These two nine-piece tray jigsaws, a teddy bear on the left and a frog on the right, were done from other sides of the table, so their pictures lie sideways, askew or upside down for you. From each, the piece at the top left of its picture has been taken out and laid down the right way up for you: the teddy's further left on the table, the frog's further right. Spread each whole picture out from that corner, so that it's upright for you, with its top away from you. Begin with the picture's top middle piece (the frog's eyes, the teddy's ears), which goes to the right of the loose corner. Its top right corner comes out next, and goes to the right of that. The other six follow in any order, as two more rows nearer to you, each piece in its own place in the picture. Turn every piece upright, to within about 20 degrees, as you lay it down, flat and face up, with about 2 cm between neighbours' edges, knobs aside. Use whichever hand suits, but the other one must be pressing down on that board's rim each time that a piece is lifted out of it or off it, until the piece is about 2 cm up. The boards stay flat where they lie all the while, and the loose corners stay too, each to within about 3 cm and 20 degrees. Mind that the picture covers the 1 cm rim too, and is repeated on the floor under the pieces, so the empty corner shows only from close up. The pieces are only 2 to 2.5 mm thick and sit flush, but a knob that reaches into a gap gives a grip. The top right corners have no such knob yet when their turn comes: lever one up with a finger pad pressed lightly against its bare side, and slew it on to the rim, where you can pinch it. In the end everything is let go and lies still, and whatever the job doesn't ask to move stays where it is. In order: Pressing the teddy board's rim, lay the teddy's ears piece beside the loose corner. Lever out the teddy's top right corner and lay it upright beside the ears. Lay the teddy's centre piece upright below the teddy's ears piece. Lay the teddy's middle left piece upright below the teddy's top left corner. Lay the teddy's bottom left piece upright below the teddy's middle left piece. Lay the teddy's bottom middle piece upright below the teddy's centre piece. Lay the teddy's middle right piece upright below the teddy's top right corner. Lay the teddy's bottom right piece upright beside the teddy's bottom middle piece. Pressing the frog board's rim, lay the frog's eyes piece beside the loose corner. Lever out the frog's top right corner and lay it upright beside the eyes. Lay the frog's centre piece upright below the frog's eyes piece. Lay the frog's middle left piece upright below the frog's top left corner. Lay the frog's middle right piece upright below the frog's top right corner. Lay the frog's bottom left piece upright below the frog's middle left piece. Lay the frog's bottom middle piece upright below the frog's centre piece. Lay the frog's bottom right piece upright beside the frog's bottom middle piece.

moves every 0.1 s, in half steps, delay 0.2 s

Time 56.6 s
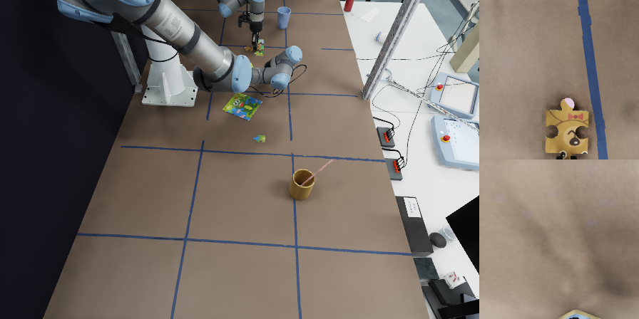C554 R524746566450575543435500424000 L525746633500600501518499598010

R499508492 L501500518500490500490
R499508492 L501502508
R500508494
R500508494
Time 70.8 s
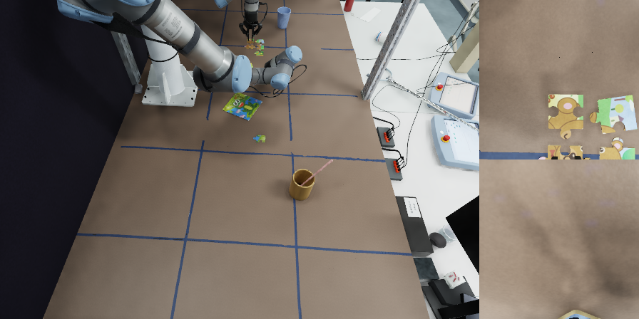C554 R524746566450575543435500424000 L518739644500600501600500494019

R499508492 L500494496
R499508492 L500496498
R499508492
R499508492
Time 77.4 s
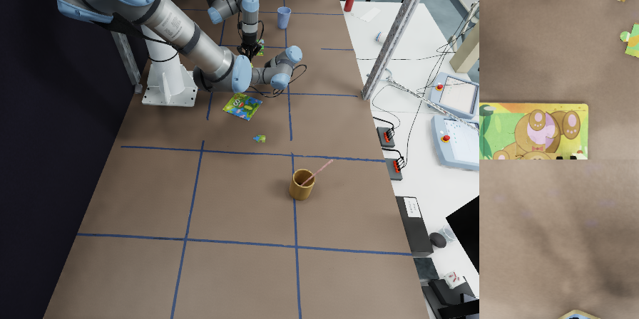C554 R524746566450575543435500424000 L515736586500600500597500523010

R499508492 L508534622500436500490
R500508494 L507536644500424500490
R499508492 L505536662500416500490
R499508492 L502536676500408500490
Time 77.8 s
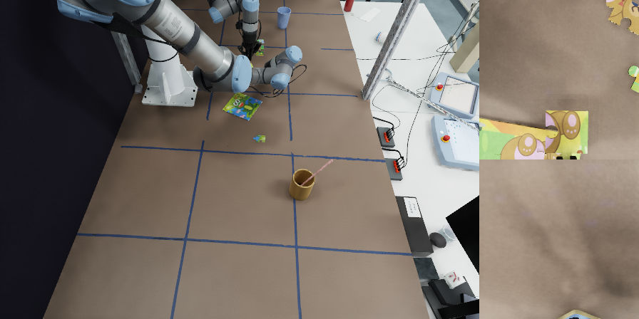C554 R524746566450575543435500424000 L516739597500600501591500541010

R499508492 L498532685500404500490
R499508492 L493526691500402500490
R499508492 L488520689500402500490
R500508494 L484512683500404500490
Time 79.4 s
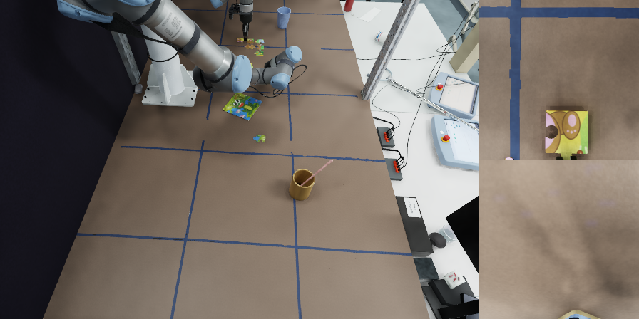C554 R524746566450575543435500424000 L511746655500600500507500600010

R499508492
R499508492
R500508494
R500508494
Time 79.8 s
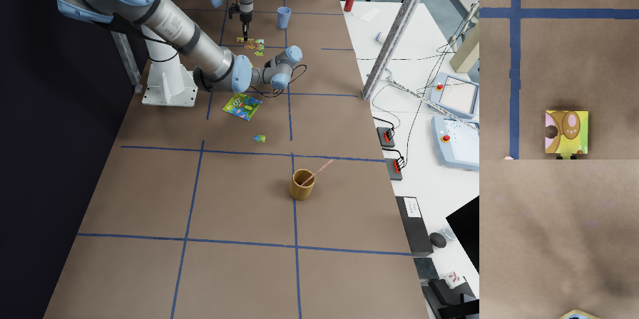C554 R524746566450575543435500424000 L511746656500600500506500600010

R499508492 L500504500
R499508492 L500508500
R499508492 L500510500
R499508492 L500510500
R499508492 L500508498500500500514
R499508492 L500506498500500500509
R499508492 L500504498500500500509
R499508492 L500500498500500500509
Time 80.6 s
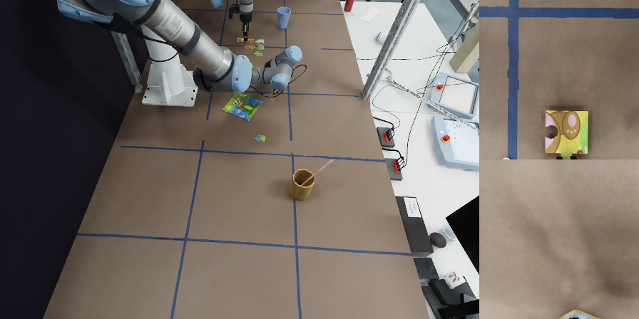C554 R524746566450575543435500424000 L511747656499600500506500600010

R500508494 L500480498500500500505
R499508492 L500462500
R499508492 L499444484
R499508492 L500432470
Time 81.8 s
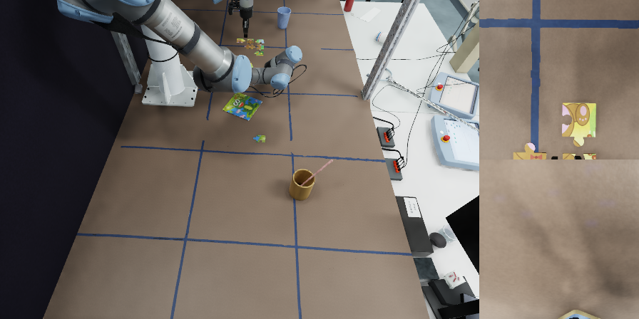C554 R524746566450575543435500424000 L511738652499600500506500600019

R499508492
R499508492
R499508492
R499508492
R499508492
R500508494
R500508494 L500502504
R499508492
R499508492
R499508492
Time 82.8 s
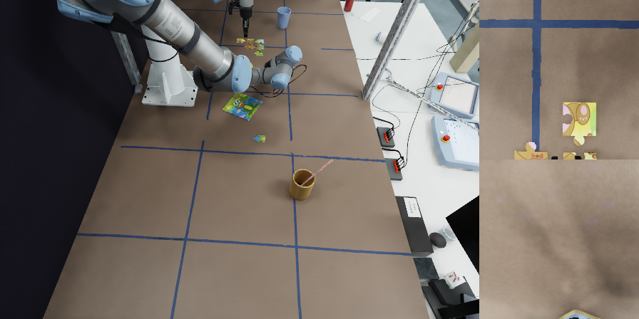C554 R524746566450575543435500424000 L511738652499600500506500600019

R499508492
R499508492
R499508492 L503504484500498500500
R499508492 L508516441500492500500
R500508494 L516532379500484500500
R499508492 L517546308500474500500
R499508492 L515550248500466500500
R499508492 L508538287500472500500
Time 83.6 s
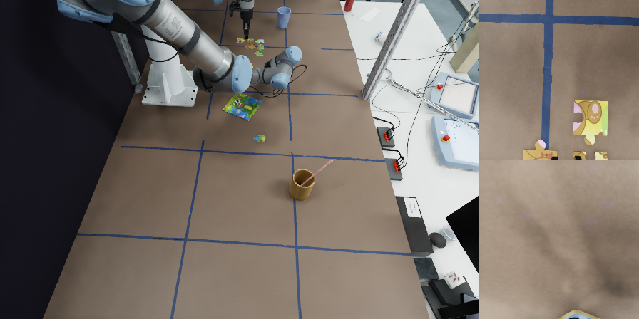C554 R524746566450575543435500424000 L513739646499600500503500600019

R499508492 L498530264500470500500
R499508492 L488520256500470500500
R499508492 L480512259500470500500
R499508492 L478504295500474500500
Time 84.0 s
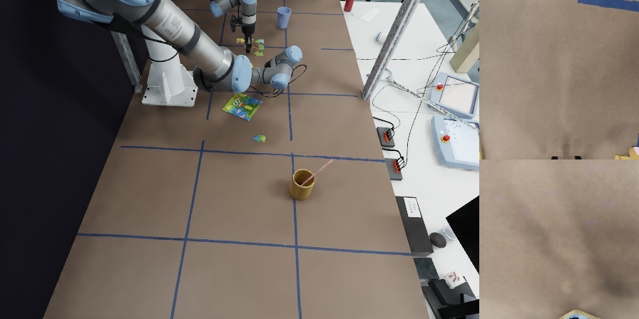C554 R524746566450575543435500424000 L514745619499600500491500600019

R500508494 L480500355500482500500
R499508492 L486498411500488500500
R499508492 L491500452
R499508492 L494500476
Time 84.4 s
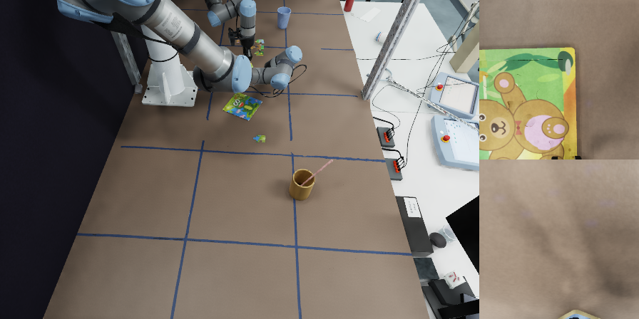C554 R524746566450575543435500424000 L512746594499600500480500598019

R499508492 L497500488
R499508492 L497500492
R499508492 L498500496
R499508492
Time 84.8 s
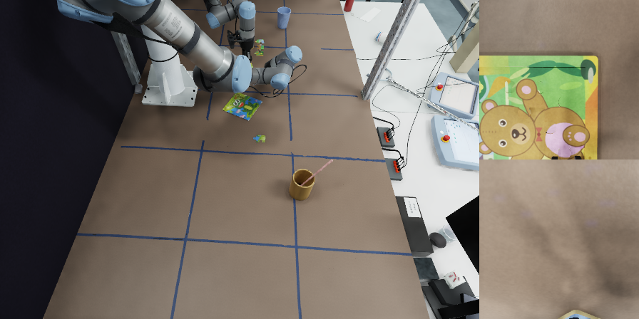C554 R524746566450575543435500424000 L512746590499600500478500598019

R499508492
R499508492
R499508492
R499508492 L500506502
R500508494 L498510502
R499508492 L498512502
R499508492 L498514502
R499508492 L500510500
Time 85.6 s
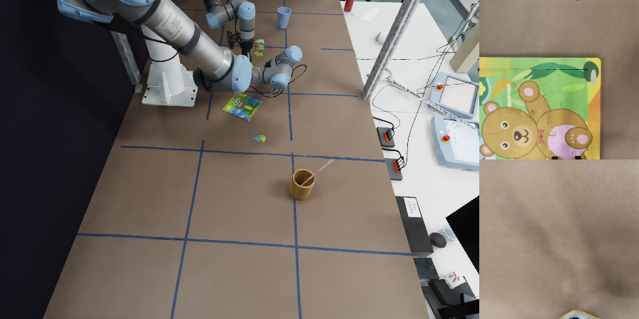C554 R524746566450575543435500424000 L511746590499600500478500597019

R499508492 L500508500
R499508492 L500504500
R500508494
R499508492 L502500500500502500481
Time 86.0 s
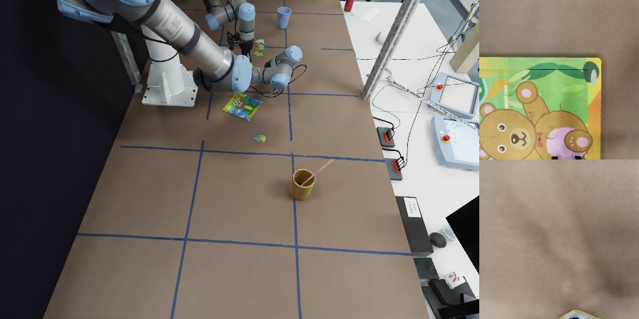C554 R524746566450575543435500424000 L511747590499600500478500598019

R499508492 L502500500500502500481
R499508492 L502500500500502500481
R499508492
R499508492 L502500502500500500490
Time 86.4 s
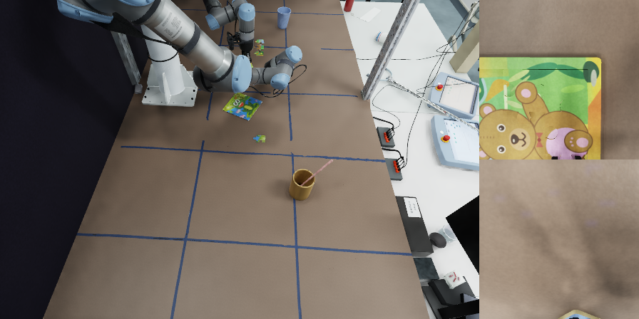C554 R524746566450575543435500424000 L511747590499600500478500598014

R499508492 L502500502500500500490
R499508492 L502496502500498500490
R499508492 L502490502
R499508492 L502464502
R499508492 L502438502
R499508492 L499430512
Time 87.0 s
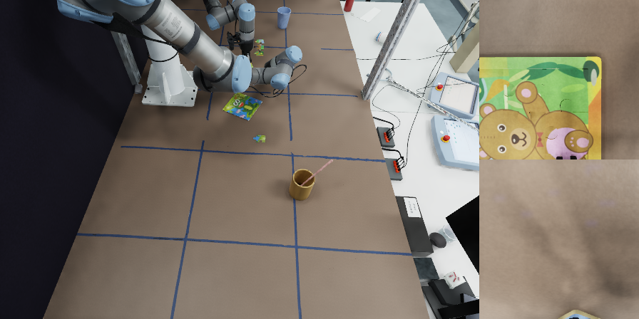C554 R524746566450575543435500424000 L511747590499600500479500598010

R499508492 L497430522
R499508492 L497448522500472500490
R499508492 L497466518500444500490
R499508492 L499480512500418500490
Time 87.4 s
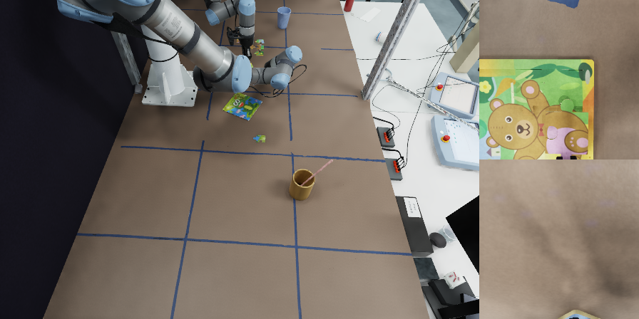C554 R524746566450575543435500424000 L511740591499600500478500598010

R499508492 L498490506500400500490
R499508492 L500494504500418500490
R499508492 L500496502500442500490
R499508492 L500496502500466500490
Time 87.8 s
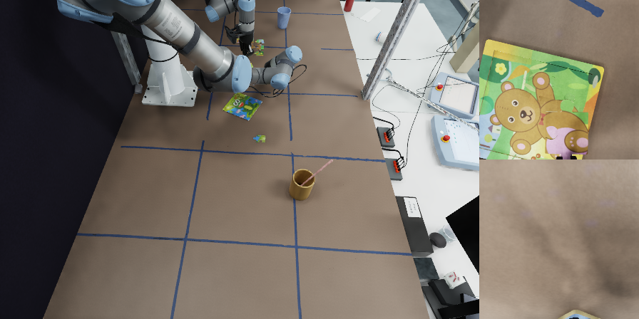C554 R524746566450575543435500424000 L511737592499600500451500587010

R499508492 L500496502500484500490
R499508492 L500496502500492500490
R499508492
R499508492
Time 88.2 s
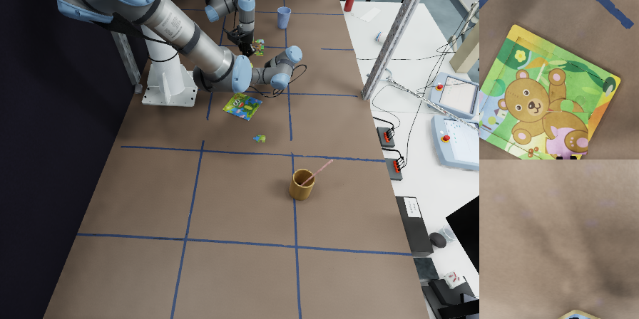C554 R524746566450575543435500424000 L511737592499600500436500577010

R499508492
R499508492
R499508492
R499508492 L501504508500498500490
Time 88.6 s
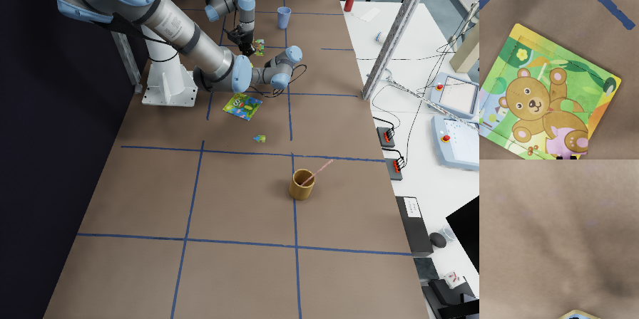C554 R524746566450575543435500424000 L511737593499600500435500576010

R499508492 L498514532500488500490
R499508492 L496526568500472500490
R499508492 L493536611500456500490
R499508492 L488544649500438500490
R499508492 L482546684500426500490
R499508492 L476544706500416500490
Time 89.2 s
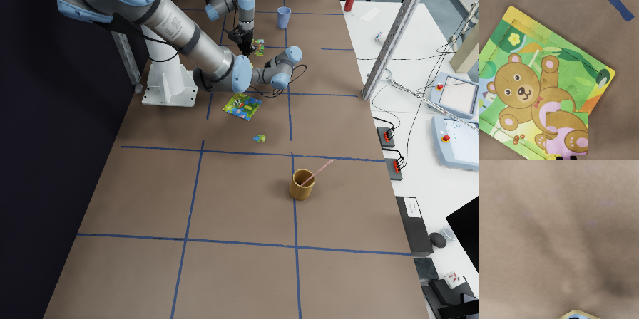C554 R524746566450575543435500424000 L510739600499600500427499569010

R499508492 L468536717500412498490
R499508492 L464526715500412498490
R499508492 L463516699500420498490
R499508492 L465508669500430500490
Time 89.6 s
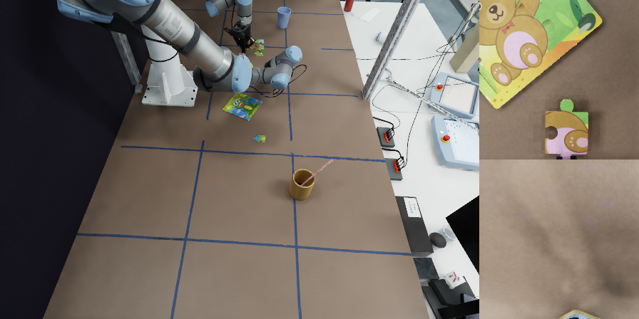C554 R524746566450575543435500424000 L508745623499600500409500541010

R499508492 L472502626500448500490
R499508492 L479500584500466500490
R499508492 L487500547500480500490
R499508492 L494500524500490500490
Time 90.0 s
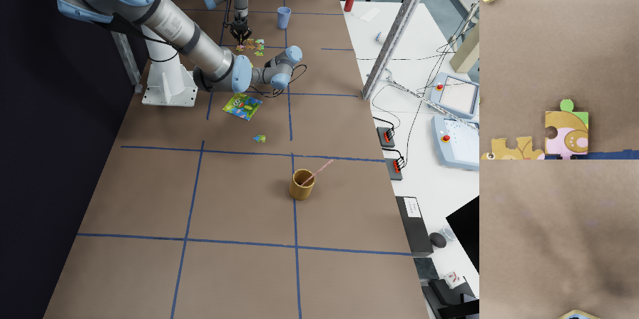C554 R524746566450575543435500424000 L504746644500600500401500513010

R499508492 L497500510
R499508492 L498500504
R499508492
R499508492
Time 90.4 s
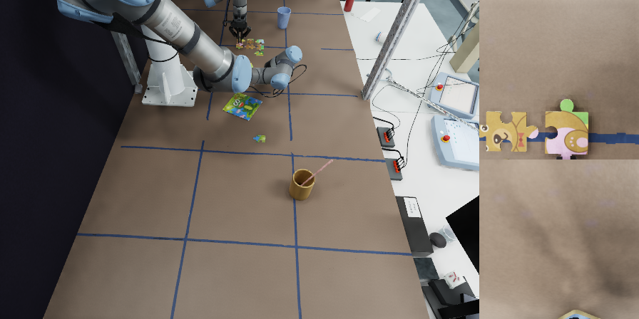C554 R524746566450575543435500424000 L503746649500600500400500506010

R499508492
R499508492
R499508492 L500504500
R499508492 L500506500
R499508492 L500508500
R499508492 L500510500
R499508492 L500510500500500500514
R499508492 L500508498500500500509
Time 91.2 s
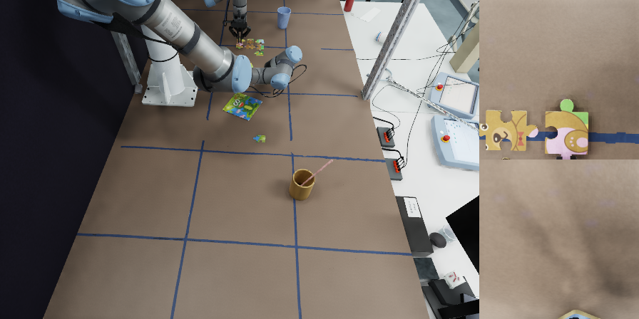C554 R524746566450575543435500424000 L503746649500600500400500506010

R499508492 L502504500500500500509
R499508492 L502500500500500500509
R499508492 L502480500500500500505
R499508492 L500462500
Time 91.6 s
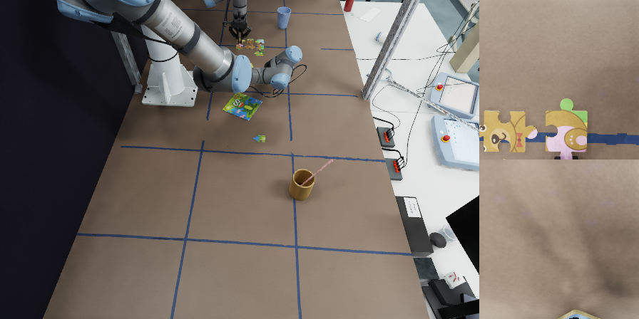C554 R524746566450575543435500424000 L503747649500600500400500506017

R499508492 L500434472
R499508492 L501410448
R499508492 L501424448
R499508492 L501444458
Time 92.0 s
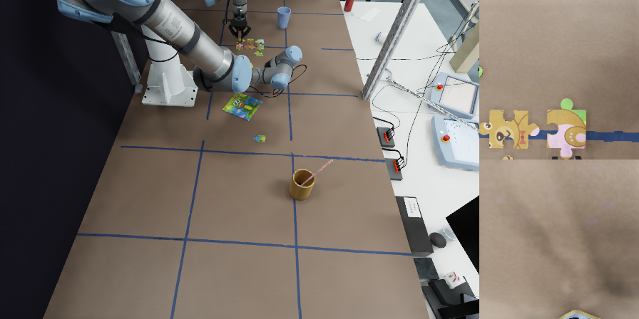C554 R524746566450575543435500424000 L503743648500600500400500506019

R499508492 L500466474
R499508492 L501482486
R499508492 L501492492
R499508492 L502496496
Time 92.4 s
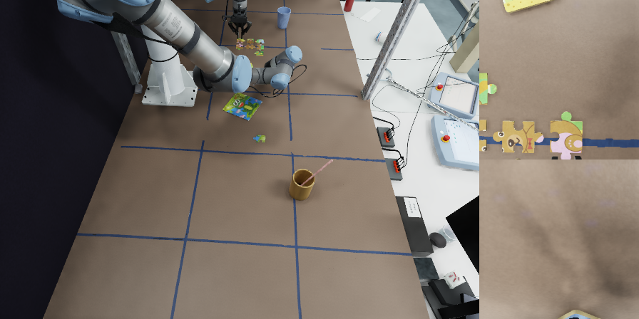C554 R524746566450575543435500424000 L503735643500600500400500506019

R499508492
R499508492
R499508492
R499508492
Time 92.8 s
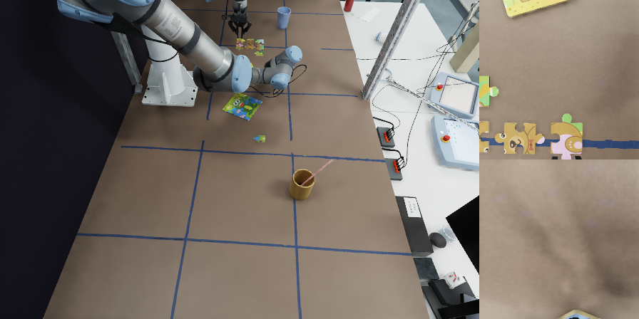C554 R524746566450575543435500424000 L503735642500600500400500506019

R499508492 L500504498500504500500
R499508492 L503508486500510500500
R499508492 L506516468500522500500
R499508492 L508524445500536500500
R499508492 L511532423500550500500
R499508492 L511538399500564500500
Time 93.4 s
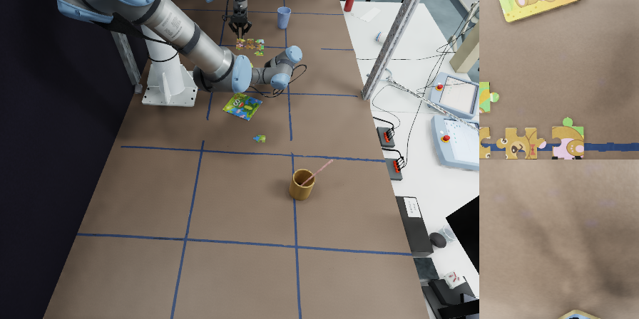C554 R524746566450575543435500424000 L503735640500600500401500510019

R499508492 L512542379500576500500
R499508492 L511544361502586500500
R499508492 L510542345502592500500
R499508492 L505538333502596500500
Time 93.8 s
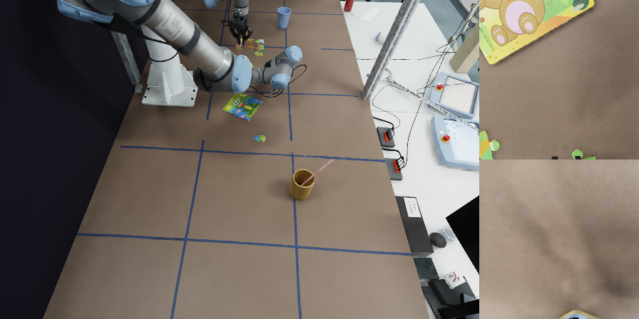C554 R524746566450575543435500424000 L505739629500600499406500534019

R499508492 L501534328500598500500
R499508492 L497528326500598500500
R499508492 L493522328500596500500
R499508492 L489516336500590500500
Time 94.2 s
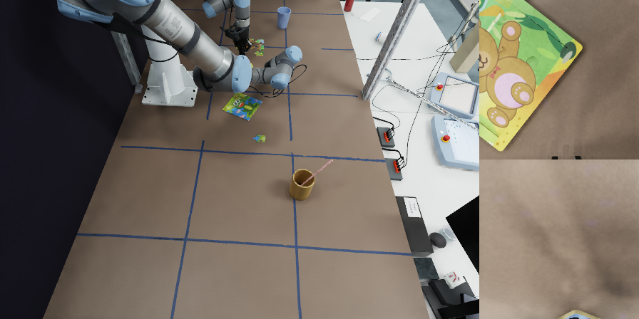C554 R524746566450575543435500424000 L506743610500600500426500568019

R499508492 L486510349500582500500
R499508492 L485506367500572500500
R499508492 L487502391500558500500
R499508492 L489502421500542500500
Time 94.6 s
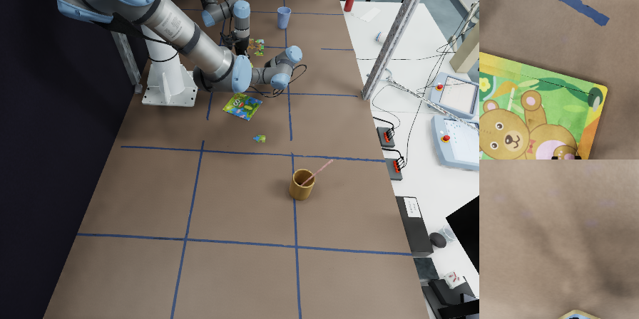C554 R524746566450575543435500424000 L505745590500600500457500590019

R499508492 L491502451502528500500
R499508492 L494502472502516500500
R499508492 L495502486502508500500
R499508492 L498502494
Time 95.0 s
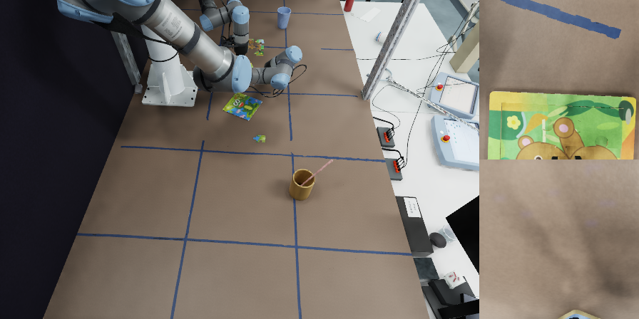C554 R524746566450575543435500424000 L504745579500600500476500597019

R499508492 L498504498
R499508492
R499508492 L498504500
R499508492
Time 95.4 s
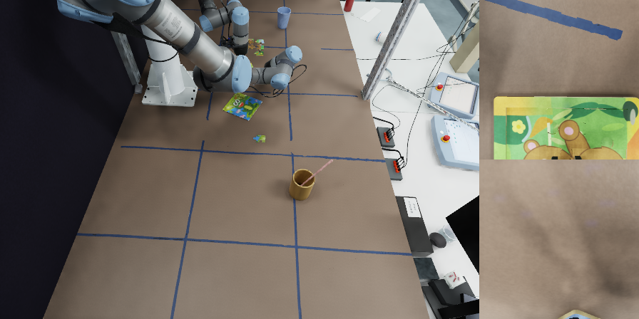C554 R524746566450575543435500424000 L504745578500600500478500598019

R499508492
R499508492
R499508492
R499508492
R499508492 L500504502
R499508492 L498510502
R499508492 L498512502
R499508492 L498512502
R499508492 L500510502
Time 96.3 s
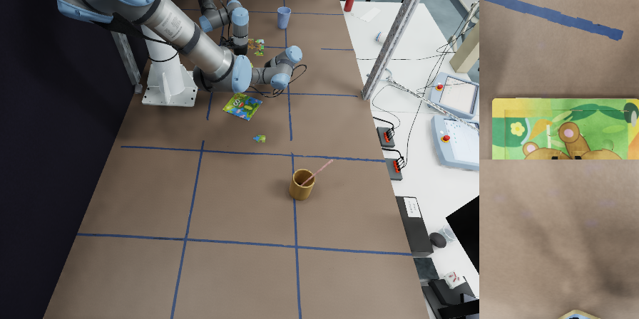C554 R524746566450575543435500424000 L503746578500600500478500598019

R499508492 L500506500
R499508492 L500504500
R499508492
R499508492 L502500500500502500481
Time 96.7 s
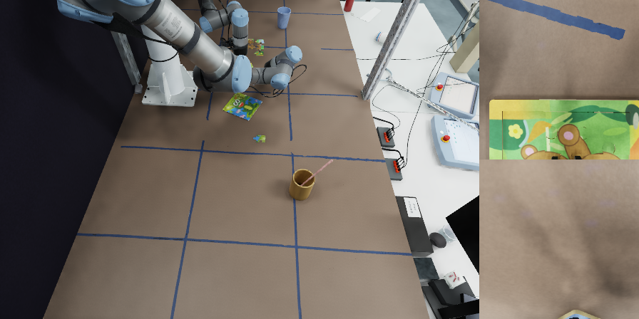C554 R524746566450575543435500424000 L503747578500600500478499598019

R499508492 L502500500500502500481
R499508492 L502500500500502500481
R499508492
R499508492 L502500502500500500490
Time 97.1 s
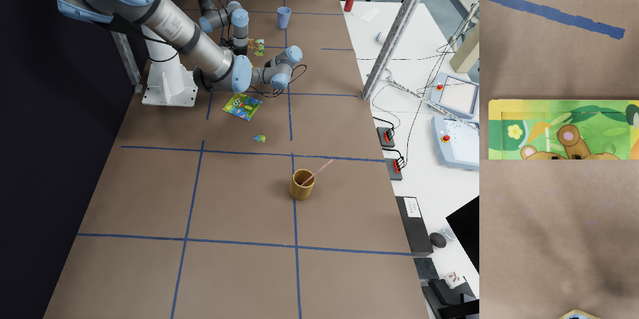C554 R524746566450575543435500424000 L503747578500600500478500598014

R499508492 L502500502500500500490
R499508492 L502494502500500500490
R499508492 L502490502
R499508492 L502464502
R499508492 L502438502
R499508492 L502442502
R499508492 L500454502
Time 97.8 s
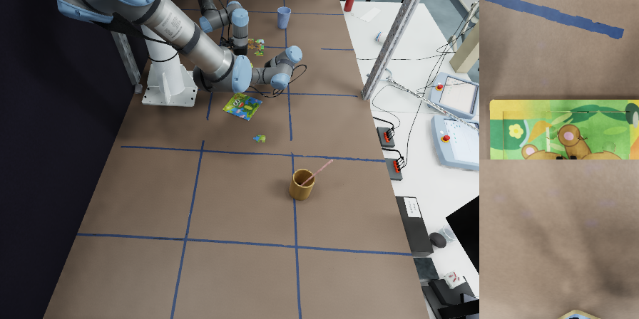C554 R524746566450575543435500424000 L503746577500600500479500598010

R499508492 L500472502
R499508492 L500484502
R499508492 L502492502
R499508492 L502494502
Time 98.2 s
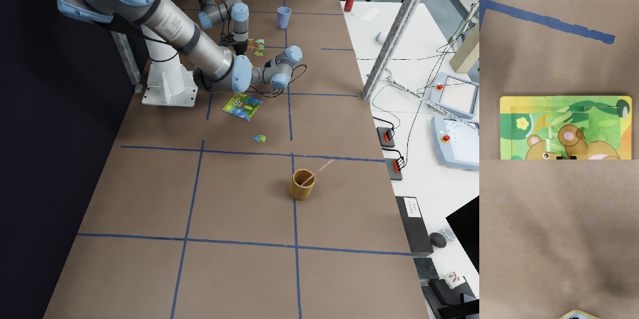C554 R524746566450575543435500424000 L503741577500600500479500598010

R499508492 L502496502
R499508492
R499508492
R499508492
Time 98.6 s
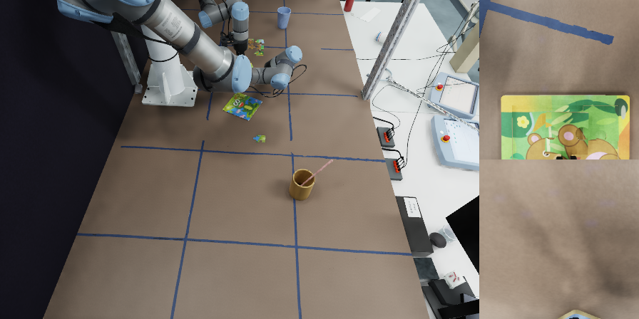C554 R524746566450575543435500424000 L504740578500600500479500598010

R499508492
R499508492
R499508492 L500502504500496500490
R499508492 L505506514500490500490
R499508492 L512510531500478500490
R499508492 L519514551500464500490
R499508492 L527518572500450500490
R499508492 L534520592500436500490
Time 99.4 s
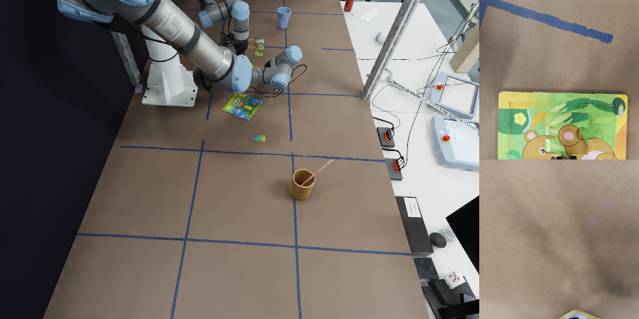C554 R524746566450575543435500424000 L504740579500600500475499597010

R499508492 L537522610500424500490
R499508492 L540522624500414500490
R499508492 L541522634500408500490
R499508492 L539518642500402500490
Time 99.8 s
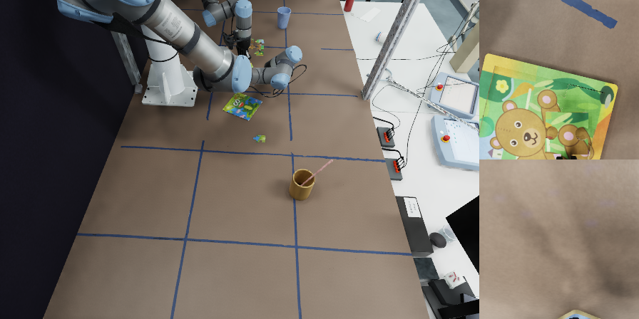C554 R524746566450575543435500424000 L508743590499600501452499588010

R499508492 L538516646500400498490
R499508492 L534512646500402498490
R499508492 L529510642500404498490
R499508492 L525506635500410500490
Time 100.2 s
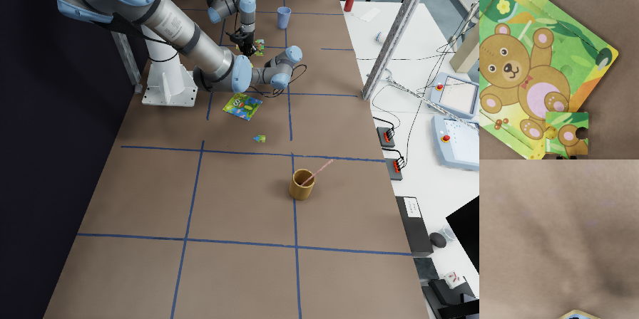C554 R524746566450575543435500424000 L513745606499600500422499562010

R499508492 L520504623498418500490
R499508492 L515500607498428500490
R499508492 L512500587498442500490
R499508492 L508498564500456500490
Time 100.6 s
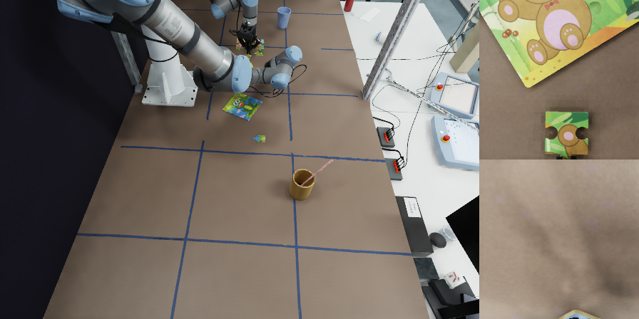C554 R524746566450575543435500424000 L516746623500600500404500529010

R499508492 L505498542500472500490
R499508492 L504498524500484500490
R499508492 L501500512500492500490
R499508492 L500500504
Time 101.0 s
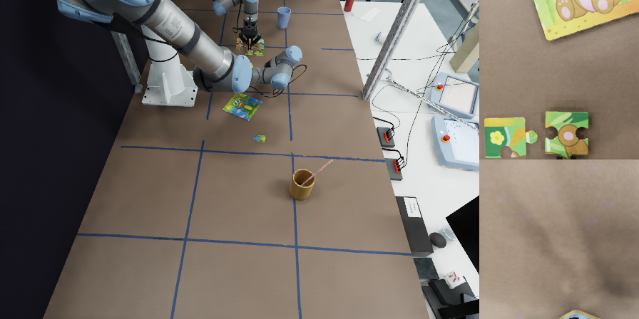C554 R524746566450575543435500424000 L517746632500600500400500509010

R499508492
R499508492
R499508492
R499508492
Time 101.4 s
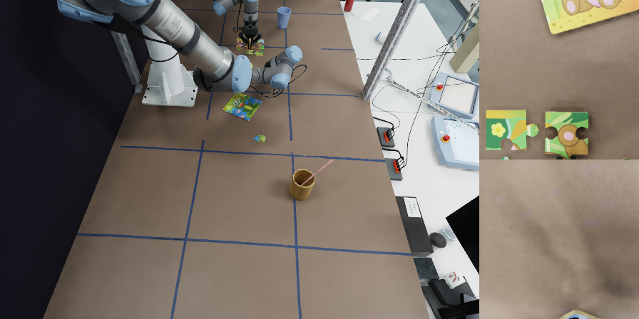C554 R524746566450575543435500424000 L517746633500600500400500506010

R499508492
R499508492 L500502500
R499508492 L500506500
R499508492 L500508500
R499508492 L500510500
R499508492 L500508500500500500514
R499508492 L500506500500500500509
R499508492 L500502500500500500509
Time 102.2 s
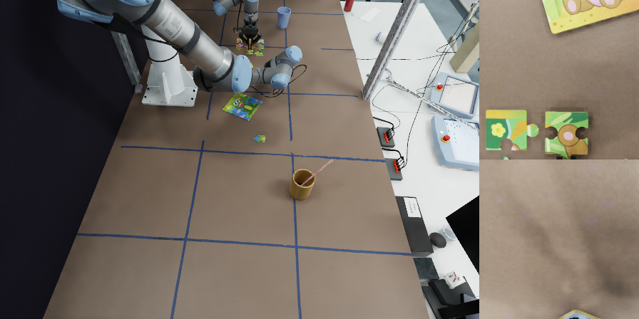C554 R524746566450575543435500424000 L517746633500600500400500506010

R499508492 L500500500500500500509
R499508492 L500482500500500500505
R499508492 L500462500
R499508492 L498458494
